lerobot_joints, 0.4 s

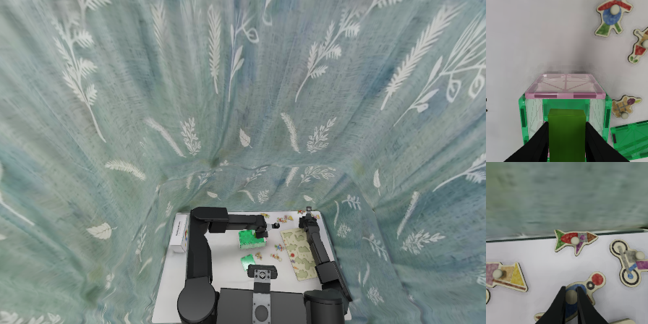R joints -19 27 21 -79 -32 -13 45, 534 -312 60, 70 0 -71, -1 -100 0, 9. L joints 72 -13 -105 86 72 -1 -63, 399 -36 106, 3 -14 -99, -99 -17 -1, 29. Camera -60 57 1300, 65 3 -76, 5 -100 0
{"right_j1.pos": -19.1, "right_j2.pos": 27.4, "right_j3.pos": 20.5, "right_j4.pos": -79.3, "right_j5.pos": -31.5, "right_j6.pos": -12.9, "right_j7.pos": 45.2, "right_grip.pos": 9, "left_j1.pos": 72.1, "left_j2.pos": -13.3, "left_j3.pos": -104.9, "left_j4.pos": 86.4, "left_j5.pos": 72.1, "left_j6.pos": -1.2, "left_j7.pos": -62.8, "left_grip.pos": 29}

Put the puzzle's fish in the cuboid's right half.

{"right_j1.pos": -19.1, "right_j2.pos": 27.4, "right_j3.pos": 20.5, "right_j4.pos": -79.3, "right_j5.pos": -31.5, "right_j6.pos": -12.9, "right_j7.pos": 45.2, "right_grip.pos": 0, "left_j1.pos": 69.4, "left_j2.pos": -12.2, "left_j3.pos": -106.7, "left_j4.pos": 81.8, "left_j5.pos": 70.1, "left_j6.pos": -2.7, "left_j7.pos": -60.3, "left_grip.pos": 18}
